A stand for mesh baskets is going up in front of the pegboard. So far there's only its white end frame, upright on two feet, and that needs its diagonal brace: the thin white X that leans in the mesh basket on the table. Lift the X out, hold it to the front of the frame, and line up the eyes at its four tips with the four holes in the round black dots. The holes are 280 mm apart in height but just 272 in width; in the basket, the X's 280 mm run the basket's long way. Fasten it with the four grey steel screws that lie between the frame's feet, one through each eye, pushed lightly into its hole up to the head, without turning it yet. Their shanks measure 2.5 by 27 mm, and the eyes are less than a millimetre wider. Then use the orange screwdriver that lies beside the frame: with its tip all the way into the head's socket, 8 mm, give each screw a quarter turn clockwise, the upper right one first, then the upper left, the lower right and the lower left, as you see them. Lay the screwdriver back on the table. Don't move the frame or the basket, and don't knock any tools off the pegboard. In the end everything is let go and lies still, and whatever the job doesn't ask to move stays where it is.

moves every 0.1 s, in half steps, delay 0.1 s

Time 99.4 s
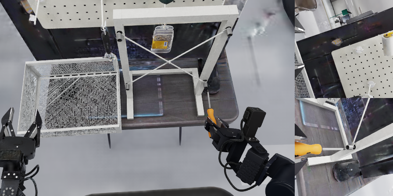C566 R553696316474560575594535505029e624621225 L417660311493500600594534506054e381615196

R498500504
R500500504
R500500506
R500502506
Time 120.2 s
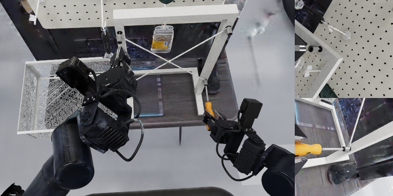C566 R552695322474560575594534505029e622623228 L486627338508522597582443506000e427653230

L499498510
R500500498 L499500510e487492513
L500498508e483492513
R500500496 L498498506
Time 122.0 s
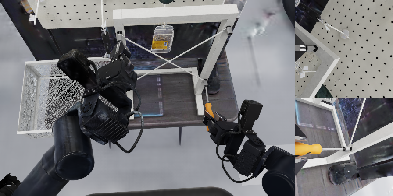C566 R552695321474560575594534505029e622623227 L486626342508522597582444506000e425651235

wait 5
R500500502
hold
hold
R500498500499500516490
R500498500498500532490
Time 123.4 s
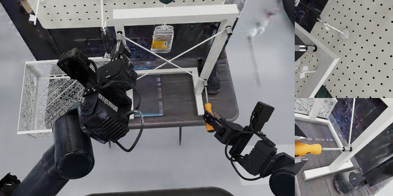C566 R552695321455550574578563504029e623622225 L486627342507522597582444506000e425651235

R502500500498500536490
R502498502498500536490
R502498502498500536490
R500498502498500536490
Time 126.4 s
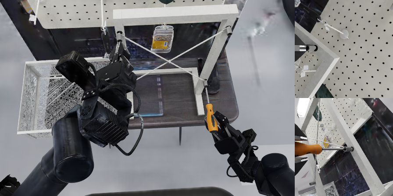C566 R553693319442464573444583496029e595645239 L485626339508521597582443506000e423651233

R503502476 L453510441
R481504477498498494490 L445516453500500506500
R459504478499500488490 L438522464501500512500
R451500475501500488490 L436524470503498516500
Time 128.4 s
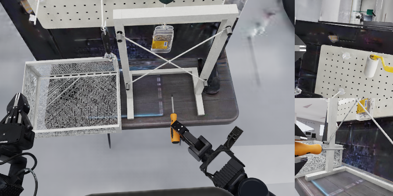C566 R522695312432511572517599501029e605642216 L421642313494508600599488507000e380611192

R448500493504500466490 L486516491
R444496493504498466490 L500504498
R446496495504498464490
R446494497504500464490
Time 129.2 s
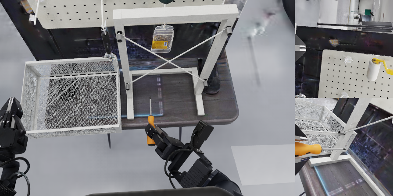C566 R503696310447543573567574504029e596647219 L418645311494508599599491507000e380609190

R442494497504498464490
R446496497504498466490
R454496497504498472490
R466500498501498478490
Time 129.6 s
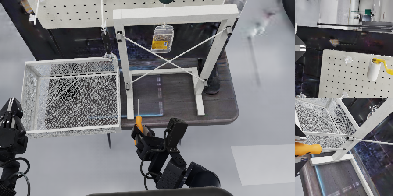C566 R493696309460554574584554506029e588651225 L418645311494509599599491507000e380609190

R472498502501498484490
R477498509503498486490
R481500509503500488490
R484502507501500490490e476506507
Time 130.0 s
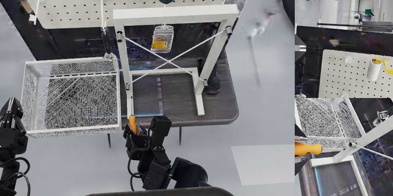C566 R488696310467557575590543507029e582652229 L418645311494509599599491507000e380609190

R484500505501498490490
R492500506500500492490
R495500510
R495500510
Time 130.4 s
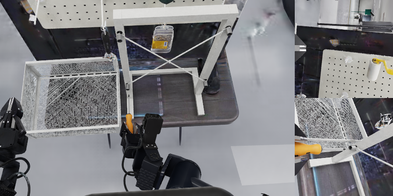C566 R486696311470559575592538507029e579653230 L418645311494509599599491507000e380609190

R498500508
R500500504
hold
hold
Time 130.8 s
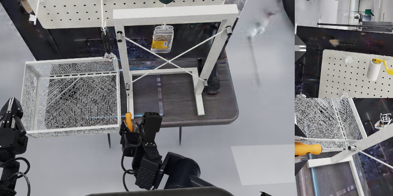C566 R486696312470559575592537507029e578653231 L418645311494509599599491507000e380609190

R498498504
R496498508
R495496510
R498496508
R498498508
R500498508
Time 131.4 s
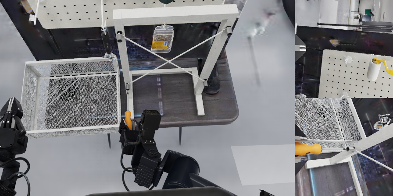C566 R485695314470559575592537507029e577653232 L418645311494509599599491507000e380609190

R500498506
hold
hold
hold
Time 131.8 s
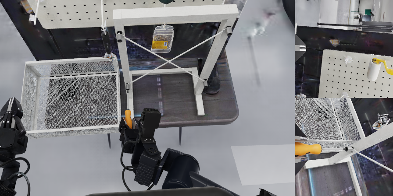C566 R485695314470559575592537507029e577653233 L418645311494509599599491507000e380609190

R498500504
R498502506
R500500508
R500500508
R500498508
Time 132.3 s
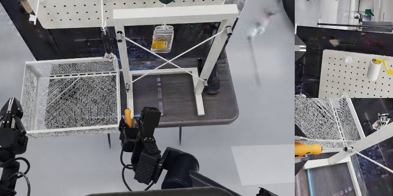C566 R485695316470559575592537507029e577653233 L418645311494509599599491507000e380609190

R500500508
R500500508
R500498508
R500498504
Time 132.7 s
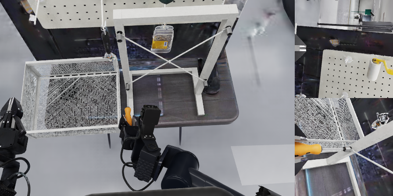C566 R485695317470559575592537507029e576653234 L418645311494509599599491507000e380609190

hold
Re504496508
Re504496508
hold
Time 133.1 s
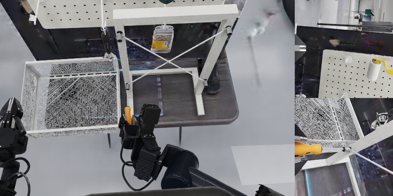C566 R485695317470559575592538507029e576653235 L418645311494509599599491507000e380609190

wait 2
R500500502
hold
R500500502499500516490
R498500502498500532490
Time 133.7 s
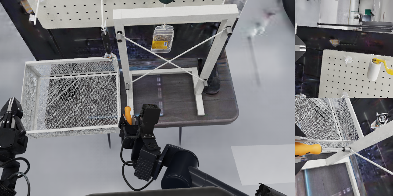C566 R485695318468559575591540508029e577653235 L418645311494509599599491507000e380609190

R502502500498502536490
R502502498498502536490
R502502498496500536490
R502502498496500538490
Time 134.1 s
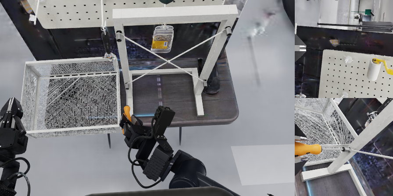C566 R484695318452548574576565507029e580653229 L418645311494509599599491507000e380609190

R502502500498500536490
R502502498498500536490
R502502498496500536490
R500502500496502536490
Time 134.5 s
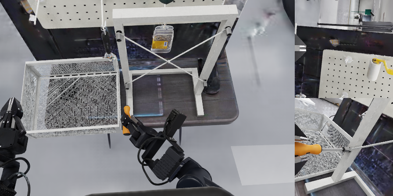C566 R484694318442536573558581506029e581653225 L418645311494509599599491507000e380609190

R500502500496502536490
R500502500496500536490
R500502500498500536490
R500502500498500536490
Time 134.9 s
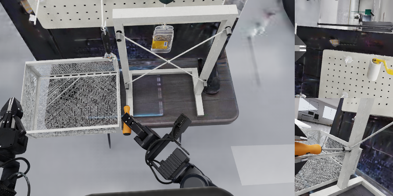C566 R484694318434520572533594504029e579654223 L418645311494509599599491507000e380609190

R500500500496500536490
R500500500496500536490
R500500500496502538490
R500502500496500538490
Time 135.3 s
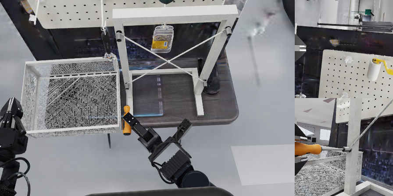C566 R484694318431501572503600501029e575655223 L418645311494509599599491507000e380609190

R500502500498500536490
R500500502498500536490
R500500502496500536490e480500529
R500500504496500536490e478498535
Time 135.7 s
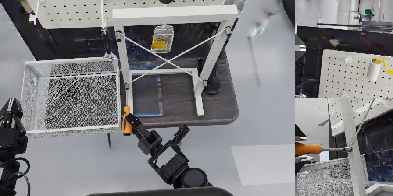C566 R485693318433485573478598500029e571656225 L418645311494509599599491507000e380609190

R496500502498498534490
R496500502498500536490
R498500502498500536490
R498500502498500536490
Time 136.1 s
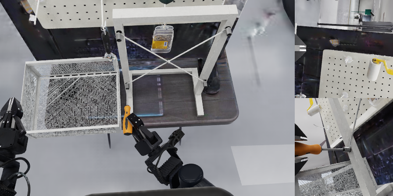C566 R485693318440467573450587498029e564655232 L418645311494509599599491507000e380609190

R498502504497500520490
R496502504
hold
hold
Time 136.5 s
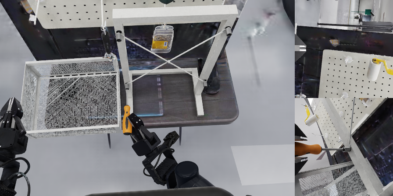C566 R485693318443463573443582497029e559654236 L418645311494509599599491507000e380609190

hold
R498498494
R499500486
R501500474
R504500466
R532502468500500494490
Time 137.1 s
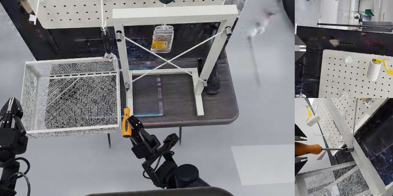C566 R485693314443462573442582497028e563655233 L418645311494509599599491507000e380609190

R559506475501498486490e578500470
R557506483501500488490e569496484
R547502489503498480490
R552502493504496468490
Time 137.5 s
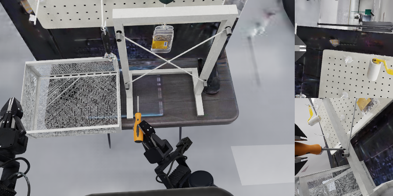C566 R495694311438469572452588498028e576654227 L418645311494509599599491507000e380609190

R572502500504498462490
R570500502504500464490
R568500502504500464490
R570500500504498464490
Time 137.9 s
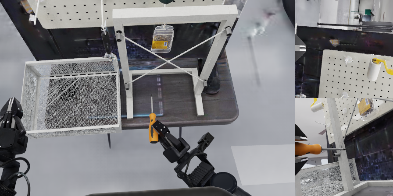C566 R509695312431486571479598500028e592649223 L418645311494509599599491507000e380609190

R570500500504498464490
R570502502504498464490
R568500502504498464490
R568500502504498462490e549464481
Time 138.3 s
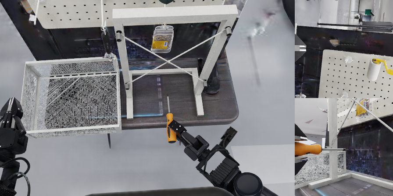C566 R524695313428503570507600502028e605642220 L418645311494509599599491507000e380609190

R568500502504498464490e545462482
R572500502504500466490
R572502504504500462490
R568502502504498462490
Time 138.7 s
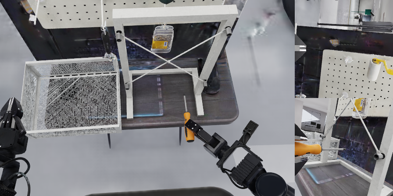C566 R538696313431521569534594505028e615633219 L418645311494509599599491507000e380609190

R568500502504498464490
R568502502504498464490
R568502502502498462490
R568502502502498462490
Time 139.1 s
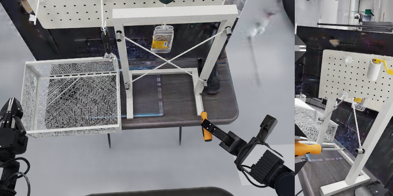C566 R553697314439538569558581507028e623623219 L418645311494509599599491507000e380609190

R566502506504498464490
R564504508504498464490
R559508513504498462490
R553510519504498462490
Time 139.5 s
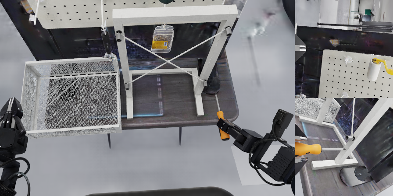C566 R566698316450552570578561510028e627616221 L418645311494509599599491507000e380609190

R548516533504498464490
R548522545504498464490
R537528556504498466490
R527530562504498470490
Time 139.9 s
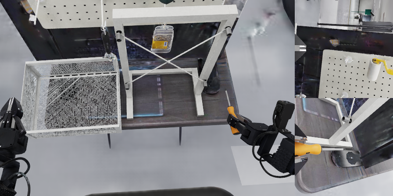C566 R576703324464562570592538513028e626617225 L418645311494509599599491507000e380609190

R517522549503500478490
R515522549503500478490e473536521
R517530557501500474490
R515522555503502478490
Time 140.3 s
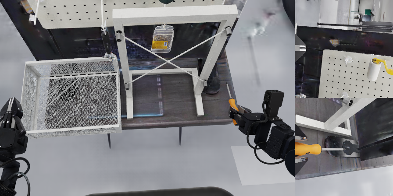C566 R579709333474566571596522515028e622623230 L418645311494509599599491507000e380609190

R515522557503500476490
R513536555502498472490
R509526547503498478490
R506526536503500490490
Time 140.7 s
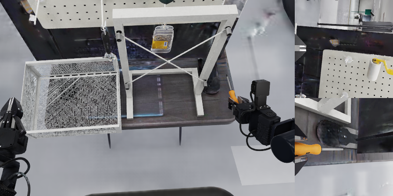C566 R581715344486568572599504516028e614630237 L418645311494509599599491507000e380609190

R504532528
R501528522
R501524516
R499520514
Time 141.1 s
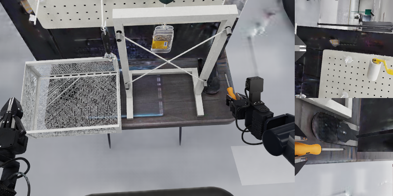C566 R582720349488568573599501515028e609633242 L418645311494509599599491507000e380609190

R497520510
R500514508
R500514506
R500512506
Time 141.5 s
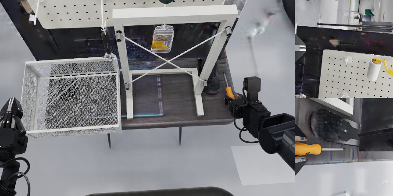C566 R582724351488568573599501515028e605635244 L418645311494509599599491507000e380609190

R498512504
R500514502
R498512500
R500504500
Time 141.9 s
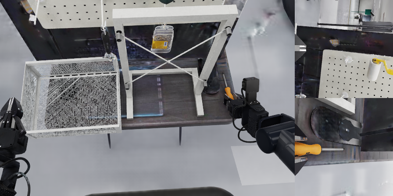C566 R582726352488568573599501515028e603637245 L418645311494509599599491507000e380609190

R500504498
R500504498
R500504496
R498504496
R498504496
R500504496
R500504498
R500502498
hold
R500502498
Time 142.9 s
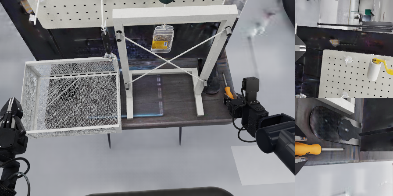C566 R582726352488567573599501515028e603637246 L418645311494509599599491507000e380609190

R500502496
R500500496
R500500496498500498523 L500500500500500500540
R500500498500500498523 L500500500500498500540
R500498502500500500519 L500500500500500500540
R502492506502500500505 L500500500500500500527
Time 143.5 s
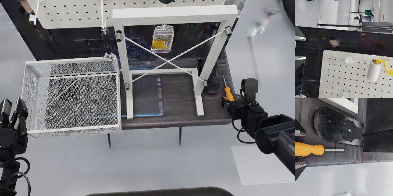C566 R582727351489569572599500516049e603637245 L418645311494509599599491507040e380609190

R502492508 L500500498500500500515
R502492508 L500500500500500500506
R500494506
R500496504
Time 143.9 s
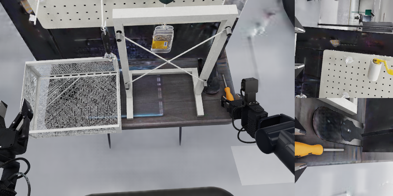C566 R582727351489568572599500516050e603636245 L418645311494509599599491507054e380609190

hold
hold
R500478496
R501458490
R505452484
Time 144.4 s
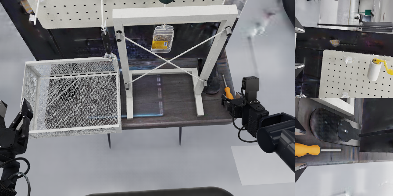C566 R582722351489568573599500516050e606634244 L418645311494509599599491507054e380609190

R501454480
R504448470
R504446466
R504456466
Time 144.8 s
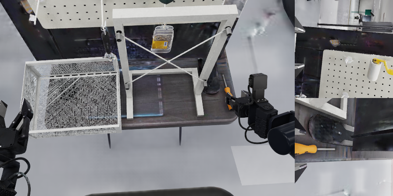C566 R583711347489568573599500515050e614629239 L418645311494509599599491507054e380609190

R499478478
R501484482
R503480480
R505478482
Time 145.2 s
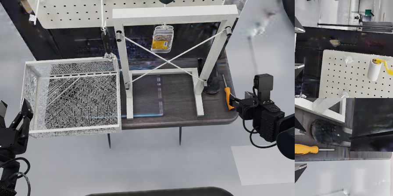C566 R583706343488568573599500516050e619625236 L418645311494509599599491507054e380609190

R503484484
R503490486
R503492488
R501492488
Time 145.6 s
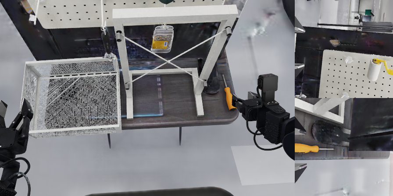C566 R584702341488568573599500516050e622621235 L418645311494509599599491507054e380609190

R503490488
R503490488
R502494492
R500500496
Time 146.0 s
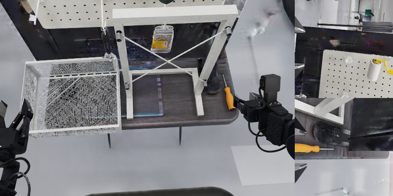C566 R584699339488568573599500516050e623619233 L418645311494509599599491507054e380609190

R502504496
R502504496
R502504496
R502502498
